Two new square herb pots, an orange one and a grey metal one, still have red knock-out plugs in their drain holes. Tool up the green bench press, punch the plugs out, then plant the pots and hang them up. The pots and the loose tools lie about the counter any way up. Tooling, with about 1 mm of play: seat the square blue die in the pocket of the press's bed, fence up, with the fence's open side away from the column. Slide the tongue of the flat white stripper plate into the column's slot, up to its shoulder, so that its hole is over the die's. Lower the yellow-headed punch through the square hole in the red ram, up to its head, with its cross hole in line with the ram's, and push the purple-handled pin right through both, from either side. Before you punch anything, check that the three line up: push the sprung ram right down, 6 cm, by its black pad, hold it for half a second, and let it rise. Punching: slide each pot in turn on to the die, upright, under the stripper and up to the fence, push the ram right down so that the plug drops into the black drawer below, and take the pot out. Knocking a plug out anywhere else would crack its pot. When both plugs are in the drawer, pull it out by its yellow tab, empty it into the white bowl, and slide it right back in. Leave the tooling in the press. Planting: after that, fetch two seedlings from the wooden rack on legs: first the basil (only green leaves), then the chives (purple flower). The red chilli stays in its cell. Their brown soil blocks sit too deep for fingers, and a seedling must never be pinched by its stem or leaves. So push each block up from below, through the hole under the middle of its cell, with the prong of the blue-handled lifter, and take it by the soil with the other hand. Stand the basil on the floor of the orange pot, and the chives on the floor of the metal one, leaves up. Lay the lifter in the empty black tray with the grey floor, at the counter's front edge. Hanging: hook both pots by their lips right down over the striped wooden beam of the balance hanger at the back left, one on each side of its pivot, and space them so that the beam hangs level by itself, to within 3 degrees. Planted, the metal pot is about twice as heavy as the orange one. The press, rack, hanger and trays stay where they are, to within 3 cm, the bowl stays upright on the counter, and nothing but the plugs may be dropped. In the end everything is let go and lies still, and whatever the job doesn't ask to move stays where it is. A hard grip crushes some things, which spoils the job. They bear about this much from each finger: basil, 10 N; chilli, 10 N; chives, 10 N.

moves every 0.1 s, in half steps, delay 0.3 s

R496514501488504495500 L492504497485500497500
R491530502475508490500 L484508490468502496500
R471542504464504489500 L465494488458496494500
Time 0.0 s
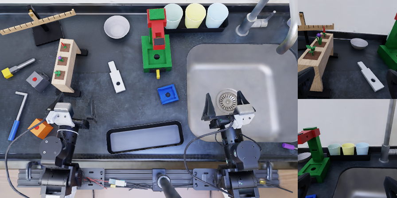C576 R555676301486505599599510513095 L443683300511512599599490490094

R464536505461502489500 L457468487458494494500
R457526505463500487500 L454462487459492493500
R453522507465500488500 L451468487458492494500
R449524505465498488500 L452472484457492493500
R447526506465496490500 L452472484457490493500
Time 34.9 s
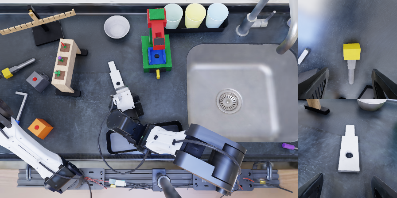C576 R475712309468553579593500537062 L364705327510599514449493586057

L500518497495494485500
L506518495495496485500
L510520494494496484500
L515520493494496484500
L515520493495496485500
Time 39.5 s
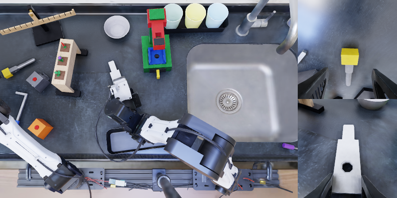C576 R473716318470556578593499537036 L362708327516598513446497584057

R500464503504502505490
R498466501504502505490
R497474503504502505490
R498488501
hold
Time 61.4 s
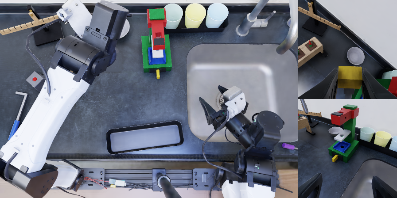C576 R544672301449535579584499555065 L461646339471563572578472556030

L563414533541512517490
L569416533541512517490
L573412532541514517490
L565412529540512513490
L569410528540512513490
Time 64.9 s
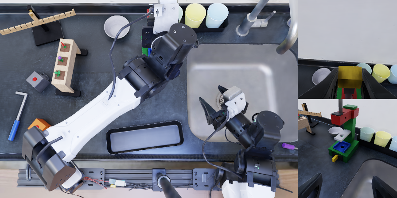C576 R544672301449535579584499555065 L505639347494529596600500507030

L508498503
L508498503
L508498503
L508498503
L507500502
L507504502
L507508502
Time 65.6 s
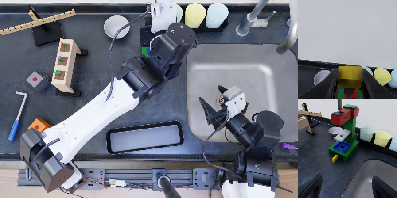C576 R544672301449535579584499555065 L504637346492526596600499509030

L507508502
L508508501
L511506498497504500490
L511508498
L510510499
L509514498
L507514499
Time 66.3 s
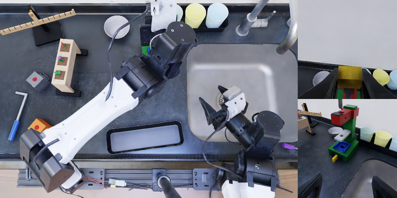C576 R544672301449535579584499555065 L504635346493526596600498508030

L507516499
L507516499
L507516499
L506518500
L503518500
L503518500
L500518500
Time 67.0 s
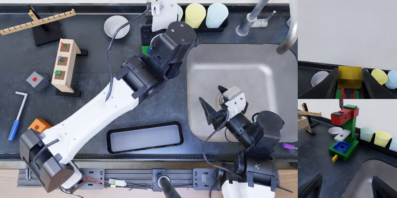C576 R544672301449535579584499555065 L505635346494526596600497507030

L500518500
L500520500
L500520500
L500520500
L500522500
L500522500
L500520500
L501508502
L501502502
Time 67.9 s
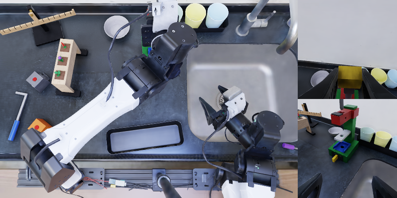C576 R544672301449535579584499555065 L505637346494527596600497507030

L500500503
L497502503
L497504503
L497504503
hold
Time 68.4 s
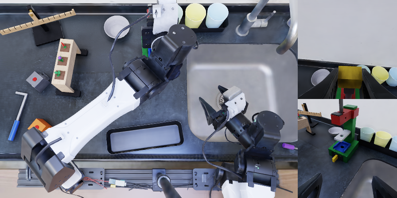C576 R544672301449535579584499555065 L505639346494527596600498507030

L497500503
L496502501
L496504501
L496504501
hold
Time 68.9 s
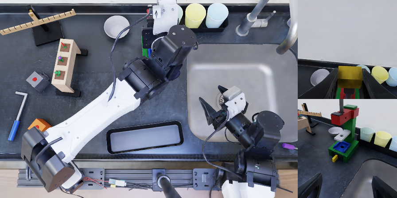C576 R544672301449535579584499555065 L506639346494527596600498507030

L496496501
L496496501
L496496501
L496496501
L496496501
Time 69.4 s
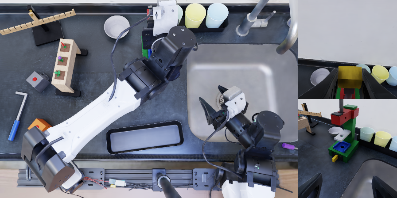C576 R544672301449535579584499555065 L506640346494527596600498507030

L496496501
L496496501
L497496500
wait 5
L501500502505500496490
L503504503506500492490
L503516503506500492490
L503520503506500492490
L503526503505502493490
L504532505505502493490
L507538505503502495490
L508544506503502497490
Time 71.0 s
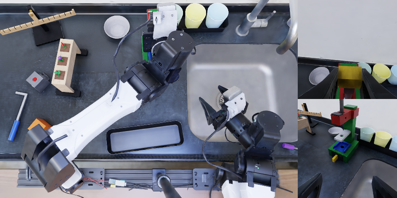C576 R544672301449535579584499555065 L506646347494527596600498507030

L508530506
L509536508500502500490
L511540509
L511546509497502503490
L511548506
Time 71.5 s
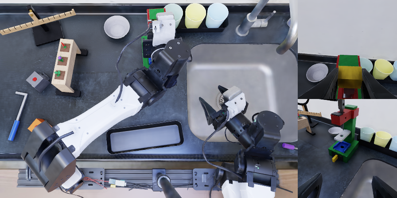C576 R544672301449535579584499555065 L506654346495526596600498506030

L508542506
L505542503497500500490
L504546502
L503550500
L502554499494500502490
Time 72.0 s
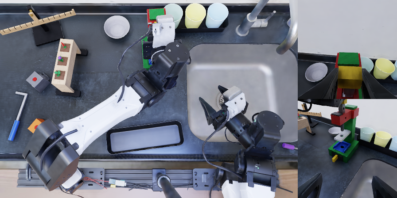C576 R544672301449535579584499555065 L506656347494525597600498506030

L502556499493502504490
L502554499493502504490
L503556497490502506490
L504556499488502508490
L504556499488502508490
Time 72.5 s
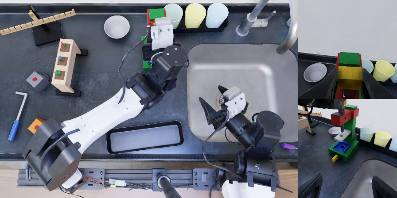C576 R544672301449535579584499555065 L505657346494522597600495508030

L504556499488502508490
L504556499488502508490
L504554499488502508490
L506542500490502506490
L503530500491502505490
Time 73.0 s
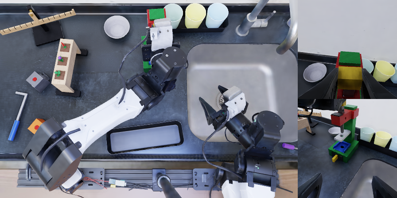C576 R544672301449535579584499555065 L505659346494522597600495508030

L502526499493502504490
L502526499493502504490
L502524499493502504490
L502524499493502504490
L502524499494502505490
L502524499494502505490
L502522499494502505490
L502522499494502505490
L502518499494502505490
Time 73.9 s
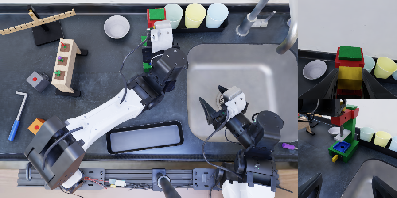C576 R544672301449535579584499555065 L505661346494524597600495508030

L502516499495502504490
L503516500495502504490
L503516500495502504490
L503516500495502504490
L503516500495502504490
L503516500495502504490
L503516500495502504490
L503516500495502504490
L503516500495502504490
L503516500495502504490
L504510499500502503490
L504502499503502500490
L504508499
L504514499
L504518499
L504522499500502503490
L503522500
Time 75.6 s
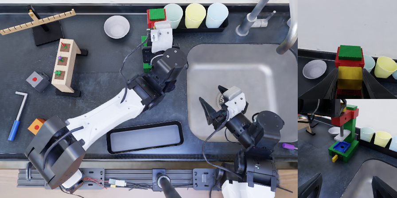C576 R544672301449535579584499555065 L505662346494524597600495508030

L503520500
L504520499498502504490
L504520499498502504490
L504520499498502504490
L503520500498502504490
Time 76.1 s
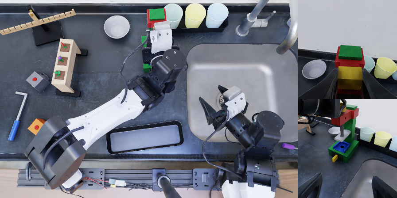C576 R544672301449535579584499555065 L505662346493523597600494508030

L503520500498502504490
L503520500498502504490
L504520499498502504490
L504520499497502505490
L504520499497502505490
L503520500498502504490
L503520500498502504490
L503512500500502506490
L504504502500502506490
L504506502500502506490
L504510502501502504490
L504514502500502506490
L506520500500502506490
L506520500500502506490
L504518502500502506490
L504518502500502506490
L504518502500502506490
L504518502500502506490
L504518502500502506490
L504518502500502506490
L506518500500502506490
L506518500500502506490
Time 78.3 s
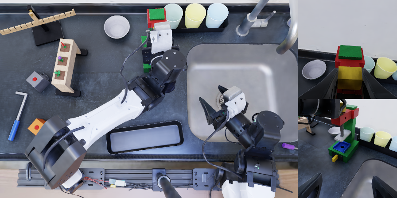C576 R544672301449535579584499555065 L505662346494523597600494508030

L504518502500502506490
L504518502500502506490
L504518502500502506490
L504518502500502506490
L503510500500502503490
L503494500502502499490
L503494500502502499530
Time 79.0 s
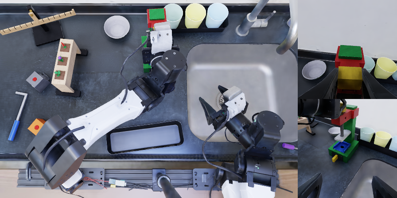C576 R544672301449535579584499555065 L505663346494523597600495508030

L503496500502502499530
L503494500502502499526
L494468500507496496500
L491440502513494491500
L491434502515494490500
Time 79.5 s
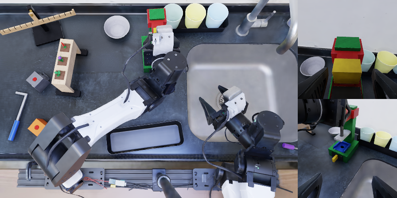C576 R544672301449535579584499555065 L507669346496527596600498505058

L490434504515494490500
L491436502515494490500
L491436502515494490500
L491440502515494490500
L494454502512496492500
L497476503506496498500
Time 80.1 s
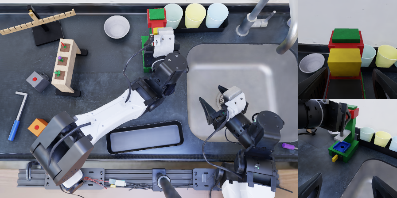C576 R544672301449535579584499555065 L507669346496528596600499505059

hold
L500508500
L500514500
L502514499
L502514499
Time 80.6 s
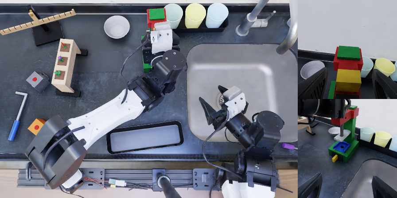C576 R544672301449535579584499555065 L506662346494522597600493507059

L502514499
L500514500
L500514500
L500514500
L502514499
R513516494488512505500 L496522483494500505500
R528532489478524508500 L488532468491496511500
R541540480471536512493 L489528451491498511500
R551550474468544515493 L496516435491502508500
R556556467465548517492 L503494431491514502500
R559560464463550519495 L500480436492522497500
R561560463463552519493 L483482453489532499500
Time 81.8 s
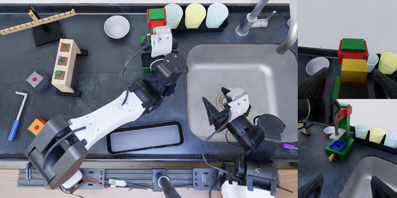C576 R547673300456536582589502546060 L505666343492525596600500508059

R561556460465552520495 L477494464484546503500
R561542460469554519492 L467502468484554506500
R561532460473554518495 L456506467484558506500
R558526460475552517494 L460506450487562506500
R559522462476554515500 L469508437488568505500
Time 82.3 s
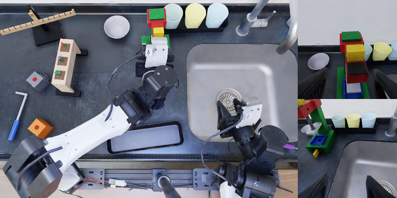C576 R558678295479544587598514517048 L502663334505530595600501494059

R559526462476554515500 L477516430488570508500
R561530460475554517500 L478524429488570510500
R562530459475556517500 L481518442486568512500
R562526459476556515500 L484508451488566513500
R558528460475554517500 L482506455485564510500
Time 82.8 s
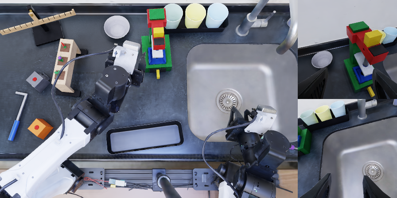C576 R569682289502555584596522483042 L487662328530536588594504467059

R561530460476554518500 L484500451485564507500
R562528459478556517500 L483478446492562499500
R561526460479554516500 L481466442496560493500
R559520464481552514500 L477456437501554486500
R563516466482554513500 L477448437503550482500
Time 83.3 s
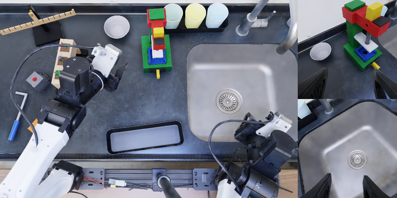C576 R581687283524565572583525450042 L476666324548549573582506443059

R567512468485554510500 L480446443506540479500
R570506474487554506500 L484442451509534479500
R571504475488556505500 L500454457508528482500
R573502477488556505500 L517464464507524486500
R574504473488556505500 L526472469505520488500
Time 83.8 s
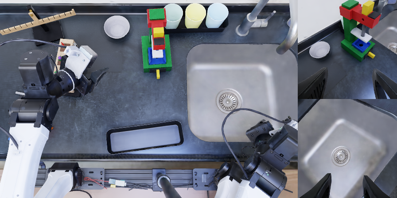C576 R592692278537576553560524424042 L464661319561547563571502429059

R572506470487556506500 L523474475505516490500
R570510468487556506500 L519474479505514490500
R569512469487556506500 L520476480503512492500
R567514468484554506500 L517478483503510492500
R566512469484552506500 L512484490503508495500
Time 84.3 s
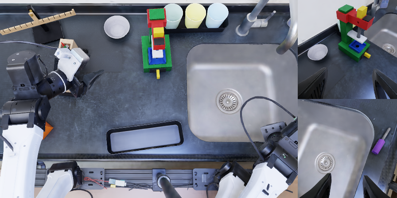C576 R604696273545584530531517406042 L462659317567544560567501426059

R547502478490538501500 L506490495
R537508479491530502500 L502496499
R530514479490524504500
R528522478488524508500
R521514484490518504500 L500504503
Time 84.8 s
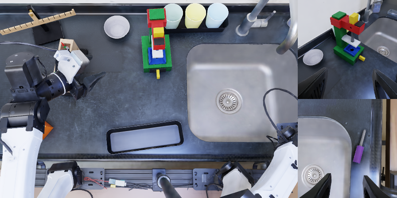C576 R614701269543590509503508400042 L465656315571540558563500422059

R514510485493512501500 L500504503
R509508486494508500500 L498504501
R507514483494508502500 L497504503
R503520482491506505500 L497504503
R500524482490506506500 L498504501
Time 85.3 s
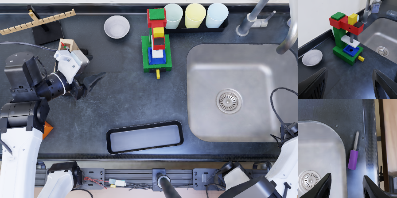C576 R617705267541591502494505400042 L465655314572540557563500422059

R496526480491504508500 L500504503
R496524480491504508500
R493520480492504507500 L497504503
R489520481491502508500 L497502503
R487520482492502507500 L497502503
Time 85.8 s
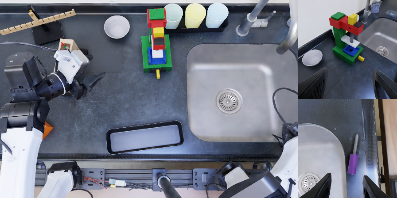C576 R619706267540592501492505400042 L465655314572540557563500422059

R487520482491502508500
R487520482491502508500 L498502501
R487516482492502507500 L498502501
R490512485493502504500
R491506489494500502500
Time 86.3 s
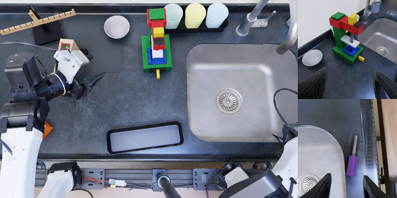C576 R619707266540592500491504401042 L465655314572540557563500422059

R493502492
R495502494
R493502495
R495502497
hold
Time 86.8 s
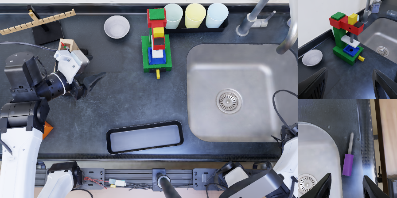C576 R618709265539592498490502401042 L465655314571540557563500422059

hold
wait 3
R512510508505512496492
R524520516506522492492
R526536512506522495500
R529540512506518495500
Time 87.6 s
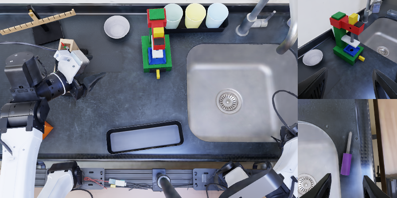C576 R618709264538592497490501401040 L465655314571540558563500422059

R525534507506512495500
R522530504505508496500
R521516506506506495500
R519508507506506495500
R519500510506504492500
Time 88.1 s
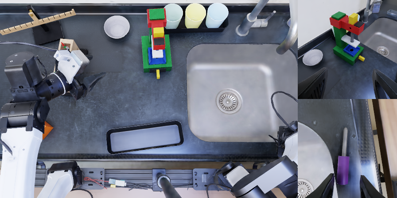C576 R619717264535593492483498402034 L465656315571540557563500422059

R518500511506504495500
R515500508506504495500
R514500509506504495500
R512498508506504495500
R508498506
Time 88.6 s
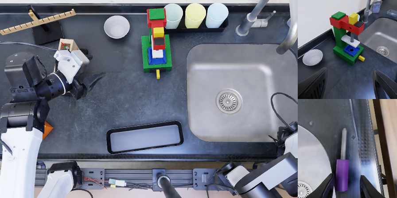C576 R619718264535593492482498402034 L465656315571540557563500422059

R505500503502502499466
R501500502500502500466
R501500502500500500486
R500500500500500500486
R500500500500500500486
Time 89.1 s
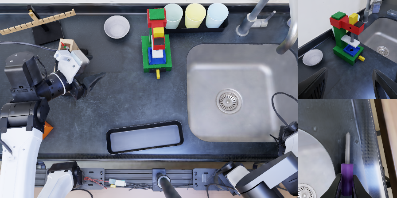C576 R621718265537593493480501402014 L465656315571540557563500422059

R495478497497498503490
R489458494495498507490
R495444497497498503490
R504434505503500497490
R503448503
R499468498
R495480497
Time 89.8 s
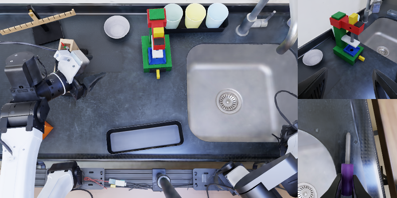C576 R621715265537593493480500402014 L465656315571540557563500422059

R496482498
R497480500
R498480501
R500482503
R501486504
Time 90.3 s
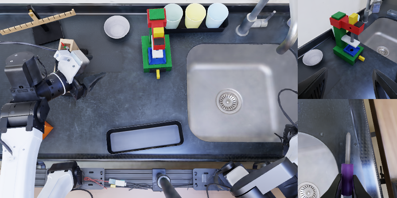C576 R621712265537593493479501402014 L465656315571540557563500422059

R498494501
hold
hold
hold
hold
